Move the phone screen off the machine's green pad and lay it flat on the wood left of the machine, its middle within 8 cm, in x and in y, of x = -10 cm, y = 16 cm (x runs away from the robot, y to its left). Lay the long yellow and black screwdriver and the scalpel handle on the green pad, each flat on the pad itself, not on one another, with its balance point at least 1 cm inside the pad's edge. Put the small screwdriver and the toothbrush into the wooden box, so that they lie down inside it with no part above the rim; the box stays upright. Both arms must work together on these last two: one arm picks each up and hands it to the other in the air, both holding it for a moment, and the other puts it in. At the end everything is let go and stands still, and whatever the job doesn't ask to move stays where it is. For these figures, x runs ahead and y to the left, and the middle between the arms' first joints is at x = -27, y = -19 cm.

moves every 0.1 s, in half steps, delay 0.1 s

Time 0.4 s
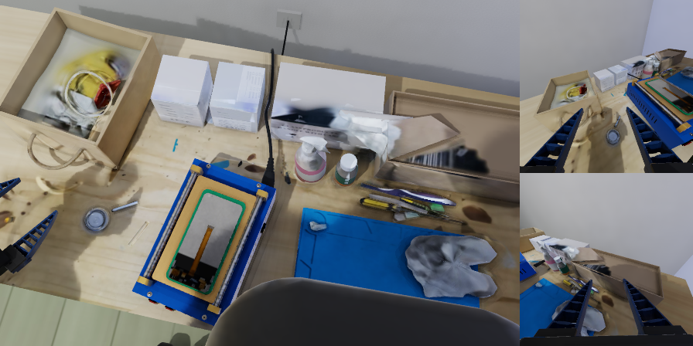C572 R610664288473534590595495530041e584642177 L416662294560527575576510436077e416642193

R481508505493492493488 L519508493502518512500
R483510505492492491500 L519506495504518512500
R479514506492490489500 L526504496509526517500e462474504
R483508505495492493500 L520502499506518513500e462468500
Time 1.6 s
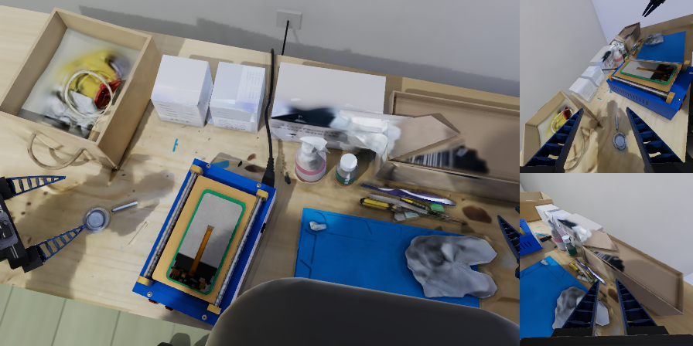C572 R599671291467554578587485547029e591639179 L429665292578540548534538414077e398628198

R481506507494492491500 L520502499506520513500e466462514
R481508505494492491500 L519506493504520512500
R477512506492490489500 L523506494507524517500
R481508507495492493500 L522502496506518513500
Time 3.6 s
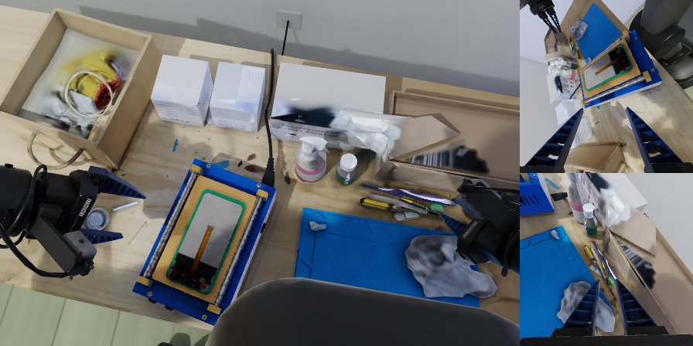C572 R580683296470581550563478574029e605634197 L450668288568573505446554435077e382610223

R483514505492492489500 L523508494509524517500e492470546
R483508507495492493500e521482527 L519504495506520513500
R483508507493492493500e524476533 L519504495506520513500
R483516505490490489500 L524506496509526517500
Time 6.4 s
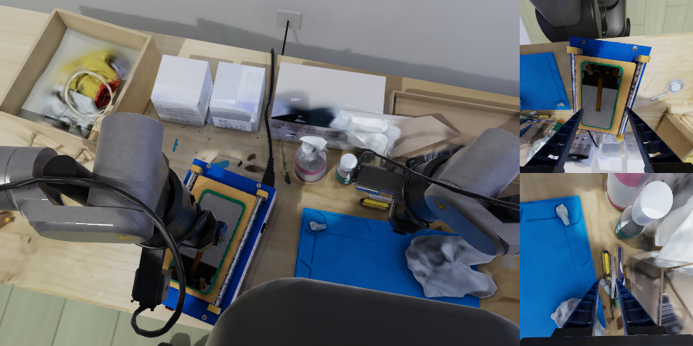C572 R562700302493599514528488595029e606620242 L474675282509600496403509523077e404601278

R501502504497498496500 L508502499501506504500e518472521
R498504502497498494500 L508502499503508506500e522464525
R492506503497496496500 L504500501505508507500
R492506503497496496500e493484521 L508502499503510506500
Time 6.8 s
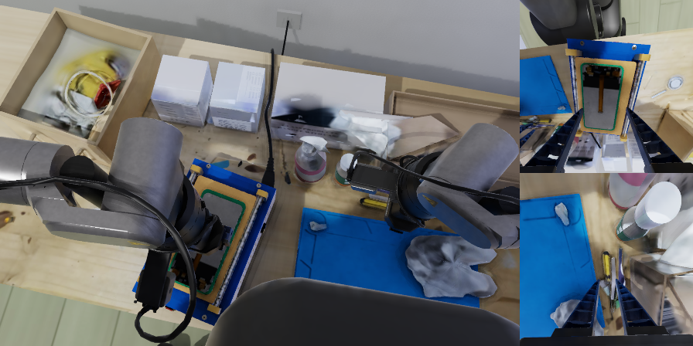C572 R562701302496599512526490596029e605617246 L475676281505600498404505528077e408598281

R494506503497498496500e494480525 L510502496503510506500
R499504504497496494500 L508502499503508506500e528472522
R497506505497496496500 L508502499503508506500e530462523
R494504501 L503502504503506506500
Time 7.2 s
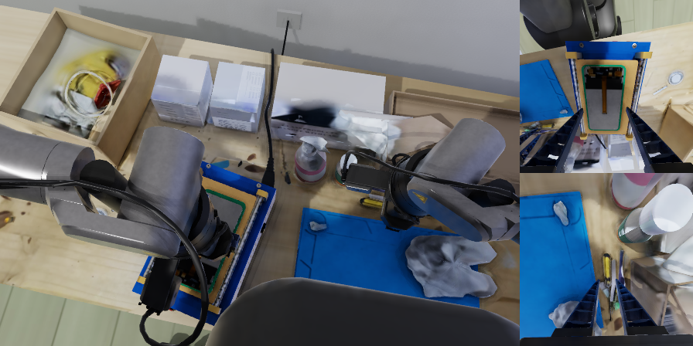C572 R561702303498599510523491597029e604616249 L477676281501600499406501533077e412596284

Re498488511
Re500486510
hold
hold
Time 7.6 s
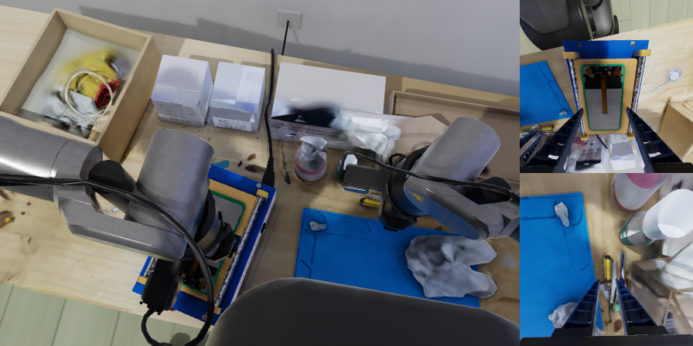C572 R561702303498600510523491597029e603615250 L477676281500600499406500534077e414595285

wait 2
L500504500
L502506500
L502508500
L502510500e509472507
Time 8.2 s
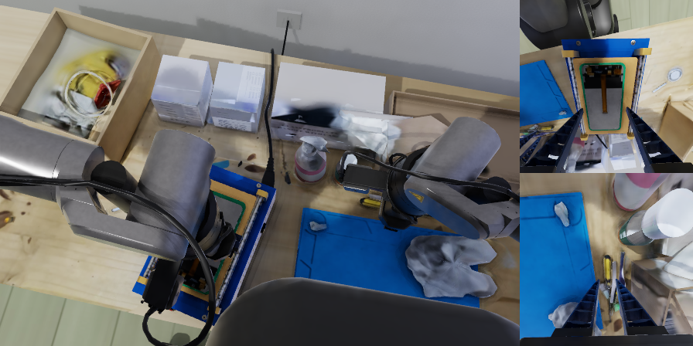C572 R561702303498600510523491597029e603614250 L477677281500600500406500535077e414594286

L502510500e512464508
L497506505
L498508502
L502508502
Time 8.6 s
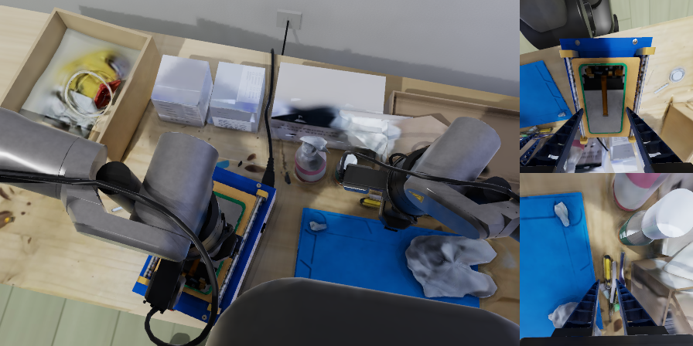C572 R561702303498600510523491597029e603614250 L478679282500600500406500535077e416590287

L502508500e511480506
L502510498e511476506
L498508502
L500506500
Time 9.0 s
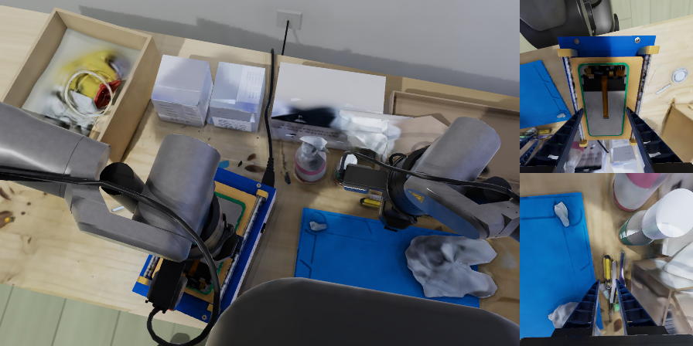C572 R561702303498600510523491597029e603614250 L478681282500600500406500535077e417588288

L502504498
L502506498
L500508498e507488503
L500510498e507486503
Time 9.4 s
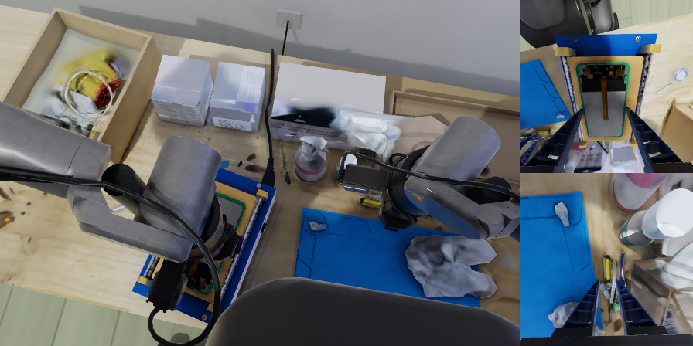C572 R561702303498600510523491597029e603614250 L478682281500600500406500535077e418588288

L500506500
L502506500
L502508500
L500508498
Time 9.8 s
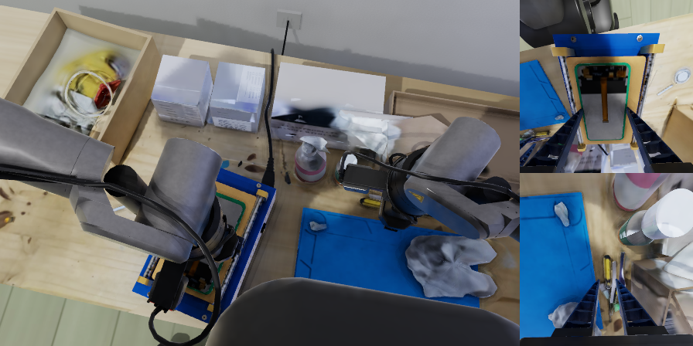C572 R561702303498600510523491597029e603614250 L478683282500600500406500535076e419587288

L500500500
hold
L500498500
hold
L500500500
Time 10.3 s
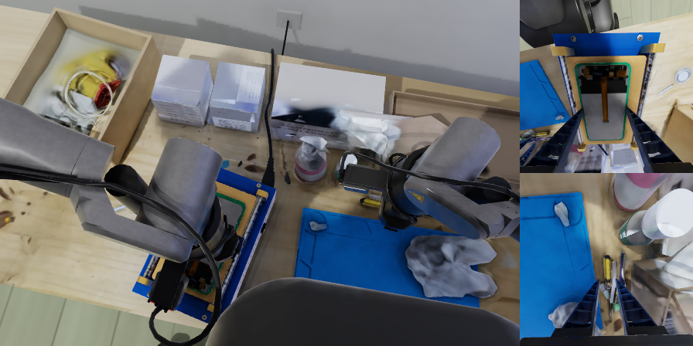C572 R561702303498600510523491597029e603614250 L478683282500600500406500535076e419587288

hold
L500500500500500500486
L500500500500500500486
L500500500500500500490
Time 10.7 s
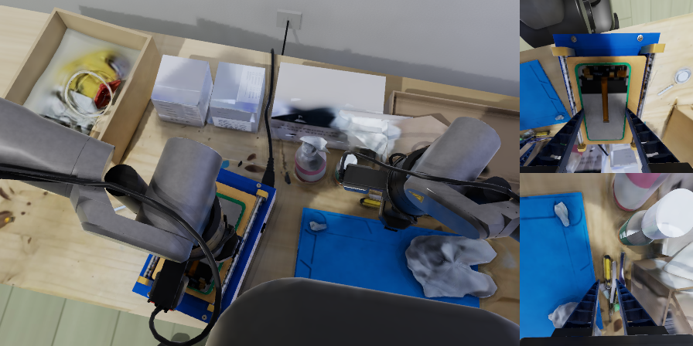C572 R561702303498600510523491597029e603614250 L478683282500600500406500535072e419587288

L500500500500500500490
L500500500500500500490
L500494500
L500488500
L500476500
L500468500
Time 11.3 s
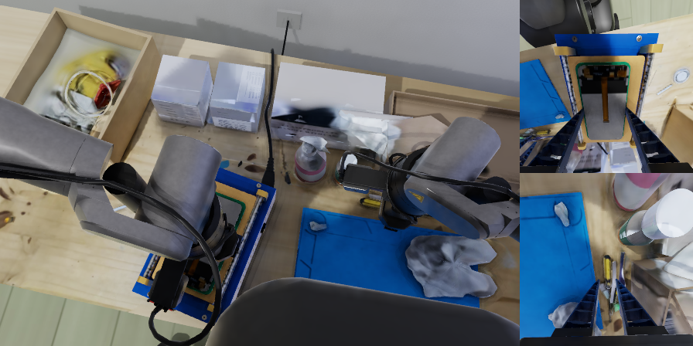C572 R561702303498600510523491597029e603614250 L478680282500600499406500534072e418585288

L500478500e502474500
L500492500e504484501
hold
hold
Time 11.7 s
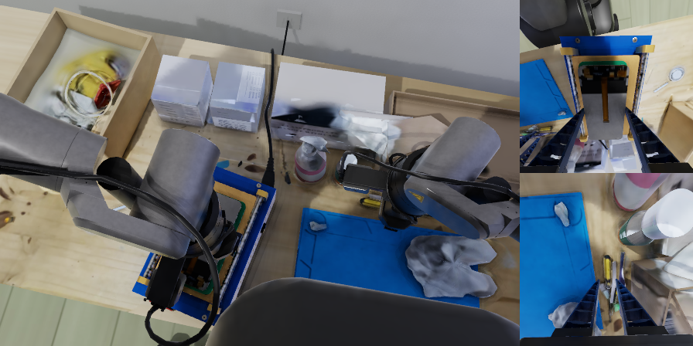C572 R561702303498600510523491597029e603614250 L478678282500600500406500535072e418582287

hold
L490500502500496502490e495496497
L464502512503484504490e482486489
L427502526505466507490e461472476
L396500534506450511490e445462463
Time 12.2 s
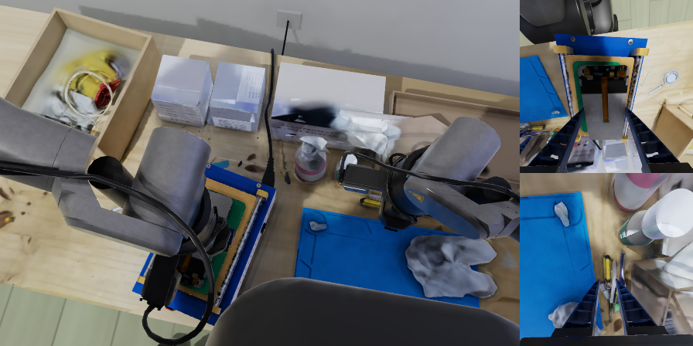C572 R561702303498600510523491597029e603614250 L470678285497600501402497522072e413579284

L372496534508438513490e434458448
L358494522508428511490e426456431
L353494506507420507490e421458414
L360496487509414503490e423466401
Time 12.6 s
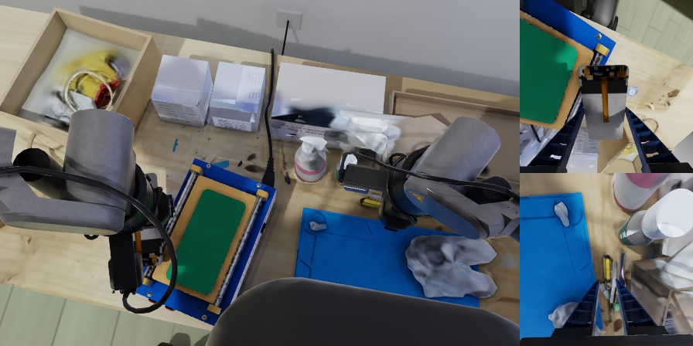C572 R561702303498600510523491597029e603614250 L438677289488599503408490462072e398571268

L375498468508414497490e429476392
L399502454505416491490e437488389
L422508448504420489490e450498395
L446514444502428488490e464506407
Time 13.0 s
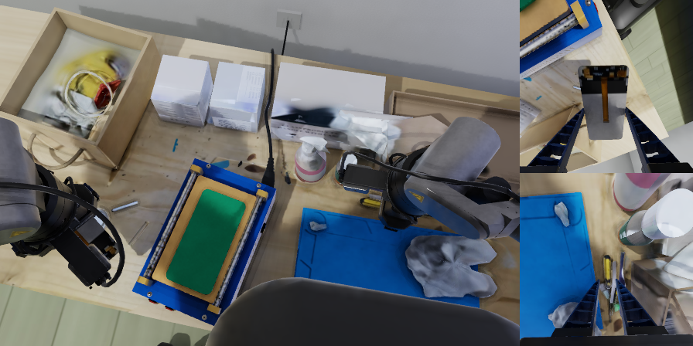C572 R561702303498600510523491597029e603614250 L418678280494600501446498416072e386568249

L467516449500442488490e475510421
L483514458498458490490e481514438
L493508473499474492490e487518458
L498504488499490496490e490518475
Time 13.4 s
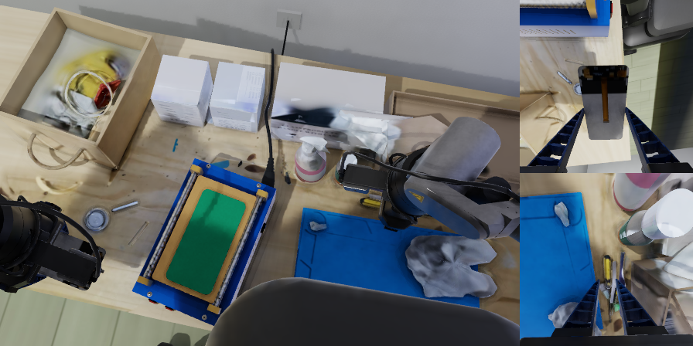C572 R561702303498600510523491597029e603614250 L415680274500600500470500405072e383568239

L499502496e491520485
Le492520489
Le492520489
Le492520489
L496510503500500502490e502502514
L488538512501498506490e507508541
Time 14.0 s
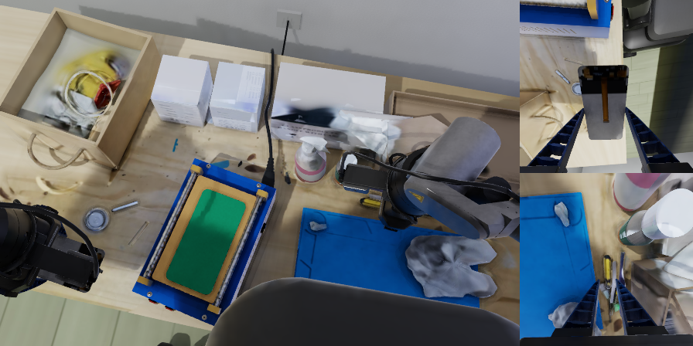C572 R561702303498600510523491597029e603614250 L414682274500600501472501404072e383570242

L481572519503498508490e512522571
L488598510e516540584
L502610488496502499490e520554584
L514600473493504495490e520558568
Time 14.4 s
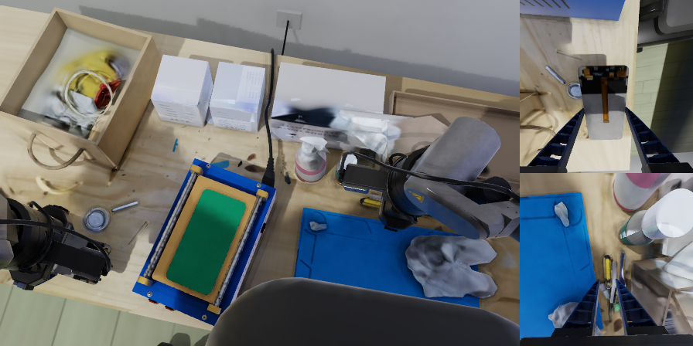C572 R561702303498600510523491597029e603614250 L414701276499600502472502404072e386575253

L513566471495504495490e513542540
L506528485e507518517
L499508496
hold
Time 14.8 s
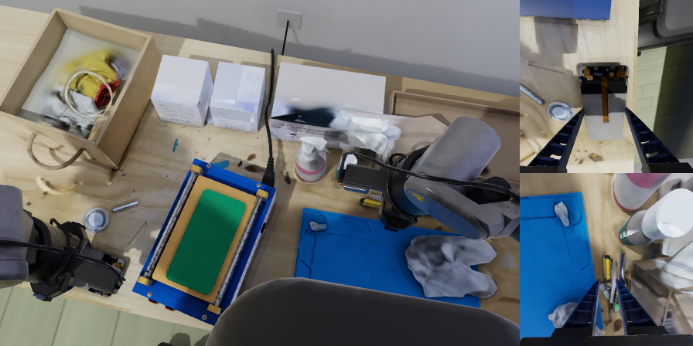C572 R561702303498600510523491597029e603614250 L415707273501600500471501404072e387581258

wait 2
L498504502
L498506500
L500508500
L500508500
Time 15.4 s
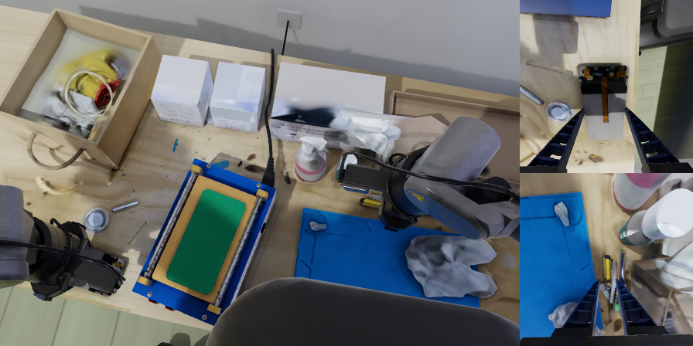C572 R561702303498600510523491597029e603614250 L415708273501600500471501404072e387582258

L500508500e492516489
L500508500e492518487
L496504499
L496504499
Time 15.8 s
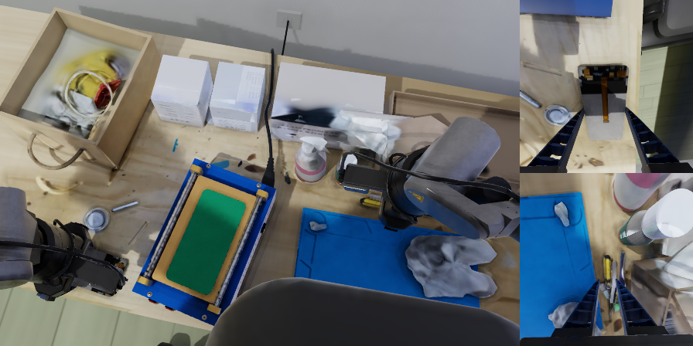C572 R561702303498600510523491597029e603614250 L415710273501600500471501404072e387584258

L498506502
L500508502
L500508502e492516489
L500508500e491518485
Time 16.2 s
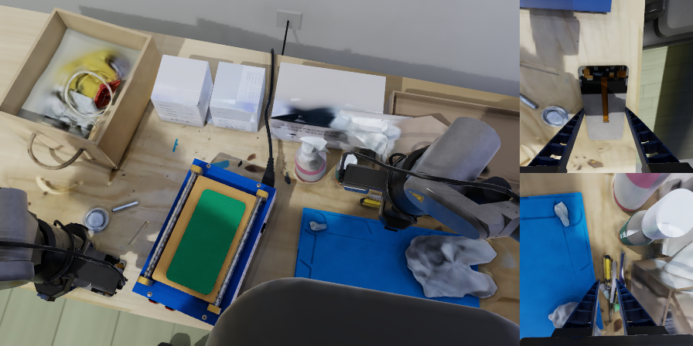C572 R561702303498600510523491597029e603614250 L415711273501600500470501404072e386585257

L500500500
hold
hold
hold
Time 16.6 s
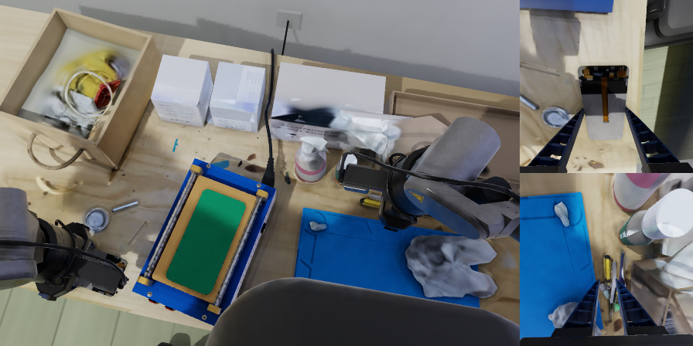C572 R561702303498600510523491597029e603614250 L415711273501600501471501404072e386586256

L500498500500500500514
L500498500500500500513
L498498500500500500508
hold
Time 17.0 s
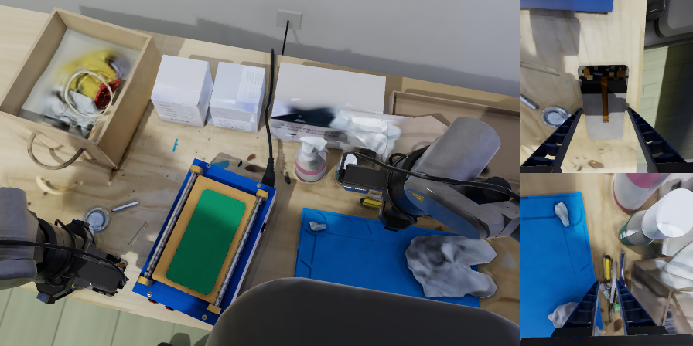C572 R561702303498600510523491597029e603614250 L415711273501600500471501404083e386586256

hold
hold
L502488500
L502476500
L501438504
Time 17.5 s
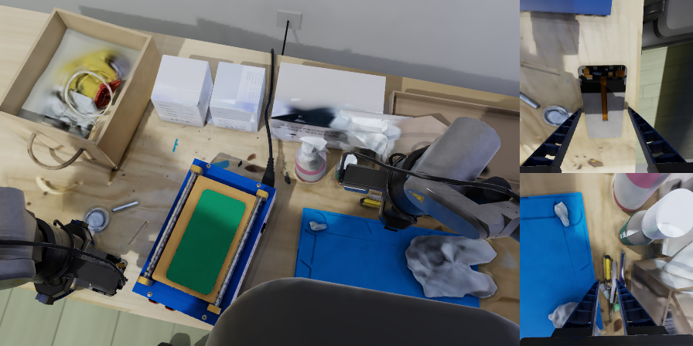C572 R561702303498600510523491597029e603614250 L415709273501600500471500404083e385582254

L499402506
L501388518502500500460
L504388524502500500460
L505390532504500499460
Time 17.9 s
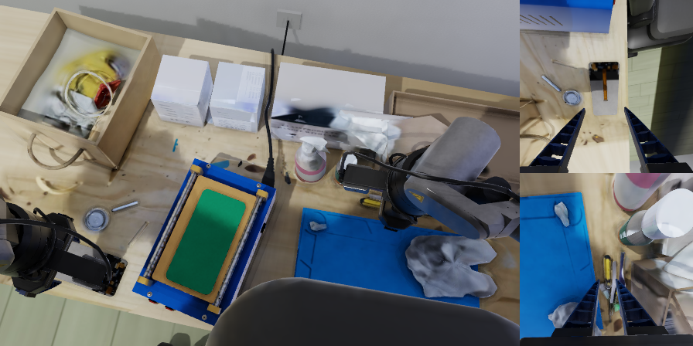C572 R561702303498600510523491597029e603614250 L416687274501600499471499404051e384571246

L504394536504500501479
L502438524502500502492
L502480512
hold
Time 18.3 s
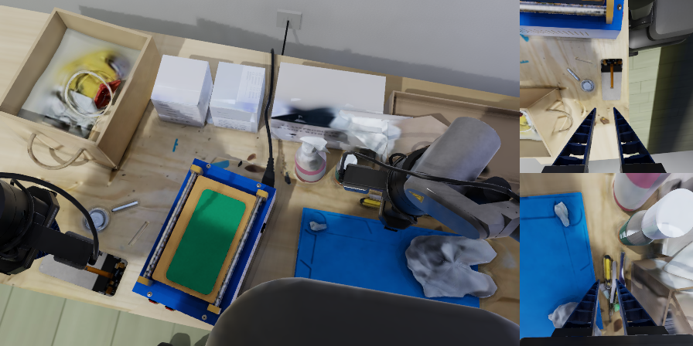C572 R561702303498600510523491597029e603614250 L416674279500600500470501404030e384565239

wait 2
R500504500
R502510500498498498500
R504512499
R504512499
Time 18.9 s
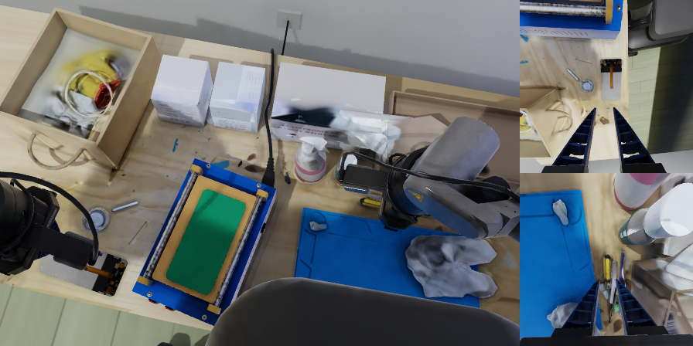C572 R561703303499600509522491597029e603614250 L416674279500600500470500404030e384565239

R504512499500498500500e503490504
R504512497e503488504
R508510499500498500500
R506510501
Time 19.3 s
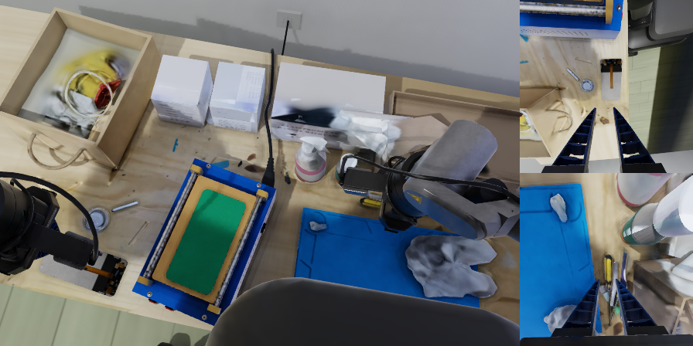C572 R562705303498600509521491597029e603614251 L416674279500600500470500404030e384565239

R504510499500498500500
R502510498
R502512498
R500514500
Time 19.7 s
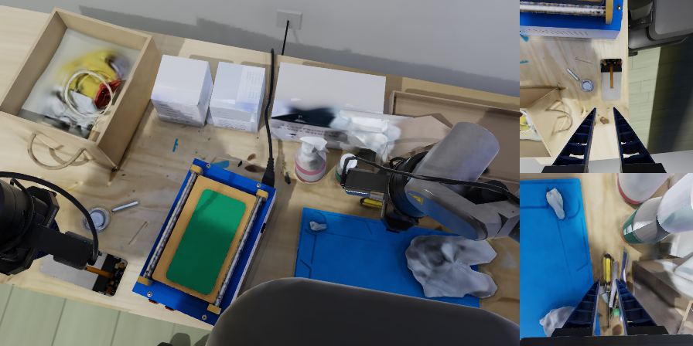C572 R563707303498600510520491598029e603614250 L416674279500600500470500404030e384565239

R500514500
R500510498
R500510498
R498510500
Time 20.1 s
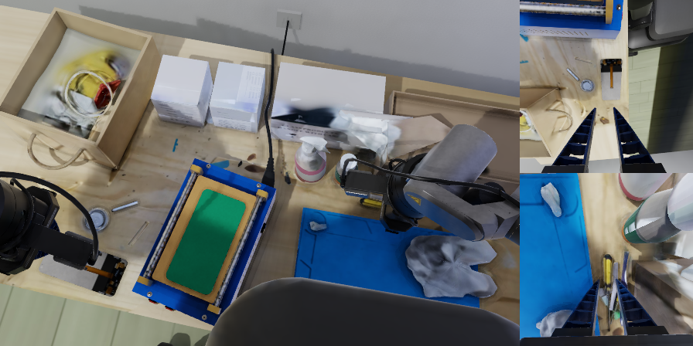C572 R563709303498600509520491598029e603615250 L416674279500600500470500404030e384565239

R498510500
R500510498
R500510498
R500510498
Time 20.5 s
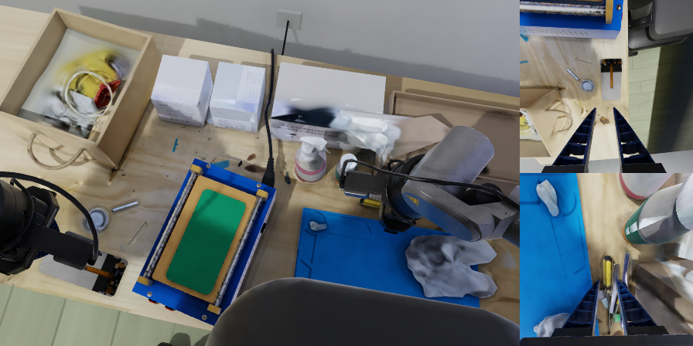C572 R563711303498600509520491598029e602616251 L416674279500600500470500404030e384565239

R498510500
R498510498
R500500500
hold
